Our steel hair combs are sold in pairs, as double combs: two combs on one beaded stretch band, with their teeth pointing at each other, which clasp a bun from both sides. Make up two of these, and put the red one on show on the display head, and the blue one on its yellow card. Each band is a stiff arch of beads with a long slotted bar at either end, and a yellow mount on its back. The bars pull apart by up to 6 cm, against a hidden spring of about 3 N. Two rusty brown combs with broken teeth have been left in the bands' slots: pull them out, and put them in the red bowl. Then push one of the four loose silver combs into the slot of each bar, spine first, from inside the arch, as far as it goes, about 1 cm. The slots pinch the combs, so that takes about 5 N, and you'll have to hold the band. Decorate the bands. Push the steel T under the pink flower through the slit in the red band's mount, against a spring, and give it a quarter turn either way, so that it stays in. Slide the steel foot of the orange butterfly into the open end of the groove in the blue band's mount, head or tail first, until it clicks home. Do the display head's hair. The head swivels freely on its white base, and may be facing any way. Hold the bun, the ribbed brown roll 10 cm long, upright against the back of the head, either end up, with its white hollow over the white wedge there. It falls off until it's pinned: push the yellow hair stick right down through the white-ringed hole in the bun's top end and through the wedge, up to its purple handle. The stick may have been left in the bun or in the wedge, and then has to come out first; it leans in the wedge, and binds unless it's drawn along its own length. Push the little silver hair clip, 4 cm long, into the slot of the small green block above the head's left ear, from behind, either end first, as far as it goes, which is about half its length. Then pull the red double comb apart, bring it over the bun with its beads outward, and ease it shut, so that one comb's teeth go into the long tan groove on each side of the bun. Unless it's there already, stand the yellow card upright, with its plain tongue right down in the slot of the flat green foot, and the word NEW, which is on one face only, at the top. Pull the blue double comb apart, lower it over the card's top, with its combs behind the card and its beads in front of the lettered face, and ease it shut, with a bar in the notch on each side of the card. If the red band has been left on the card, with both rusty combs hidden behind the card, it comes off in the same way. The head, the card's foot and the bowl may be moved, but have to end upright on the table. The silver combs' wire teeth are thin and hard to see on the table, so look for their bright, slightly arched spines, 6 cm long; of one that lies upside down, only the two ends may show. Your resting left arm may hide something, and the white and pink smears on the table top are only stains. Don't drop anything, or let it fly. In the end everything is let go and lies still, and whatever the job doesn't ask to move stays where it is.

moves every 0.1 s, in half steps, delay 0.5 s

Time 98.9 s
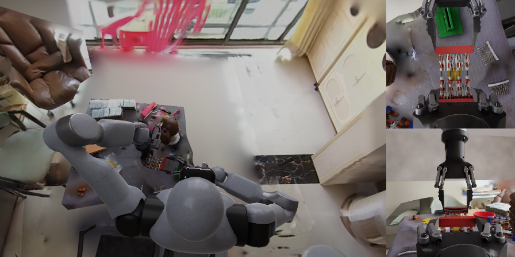C559 R460791369403499525525501597071e608771304 L443791374503600500474500404061e409643332

L486500504
L491500503
L493500502
L493500502
L495500503
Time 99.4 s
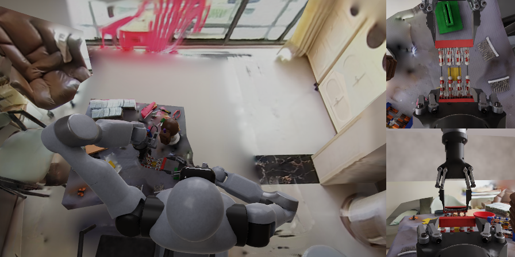C559 R460791369403499525525501597071e608771304 L440791375503600500474500404061e408643331

L495500503
L496500501
L496500501
L496500501
L496500501
L496500501
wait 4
L516500497
L530500493
